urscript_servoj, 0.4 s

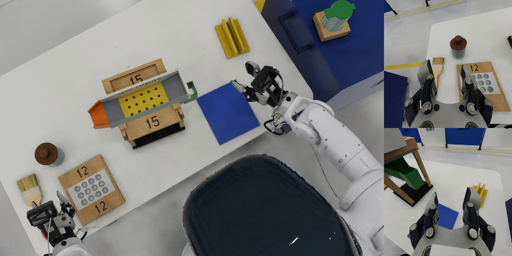R joints -102 -63 93 -105 -65 -13 -1, 433 -283 168, 94 30 -18, 30 -95 -2, 60. L joints 100 -63 -94 -105 73 -2 -11, 446 355 143, 94 -5 -35, -12 -98 -17, 60. Camera 195 47 1314, 16 -11 -98, -56 -83 0
servoj([-1.7741, -1.0972, 1.6278, -1.8301, -1.1307, -0.2350, -0.0219]) # right
rq_move(124) # right
servoj([1.7382, -1.0987, -1.6382, -1.8287, 1.2823, -0.0360, -0.1924]) # left
rq_move(123) # left

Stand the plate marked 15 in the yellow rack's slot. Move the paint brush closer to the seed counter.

servoj([-1.8005, -1.0444, 1.6261, -1.8023, -0.9420, -0.4673, -0.0371]) # right
rq_move(171) # right
servoj([1.7165, -1.0497, -1.6685, -1.8559, 1.2006, -0.0696, -0.3978]) # left
rq_move(149) # left
